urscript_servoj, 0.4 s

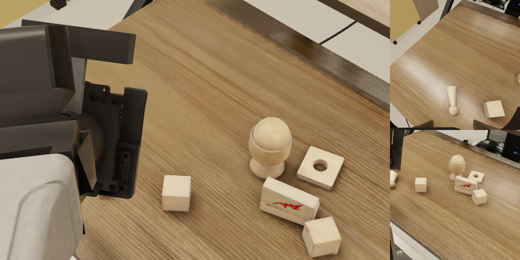R joints 52 52 28 -20 11 13, 171 184 83, 59 44 -68, 58 -82 -4, 59. Camera -28 -151 592, 46 45 -77, 69 -72 0
servoj([0.9111, 0.9023, 0.4829, -0.3448, 0.1914, 0.2320])
rq_move(51)

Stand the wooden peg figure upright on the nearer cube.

servoj([0.9288, 0.7434, 0.2928, -0.1577, 0.2047, 0.1395])
rq_move(47)
